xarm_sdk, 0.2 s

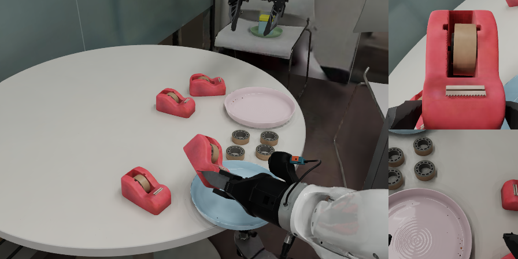R 365 -251 201, 5 66 -75, 100 -9 0, 72. L 332 182 83, 88 -42 -22, -46 -66 -60, 50. Camera 192 712 562, 26 -78 -57, -95 -32 0
right.set_servo_cartesian([365.4, -251.0, 200.8, -179.8, -41.6, 85.0])
right.set_gripper_position(850)
left.set_servo_cartesian([331.7, 182.5, 83.2, -109.9, -50.6, -99.9])
left.set_gripper_position(591)

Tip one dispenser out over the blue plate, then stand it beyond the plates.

right.set_servo_cartesian([365.4, -250.9, 200.8, -179.9, -41.5, 85.0])
left.set_servo_cartesian([324.5, 187.2, 82.4, -109.1, -49.6, -102.6])
left.set_gripper_position(97)
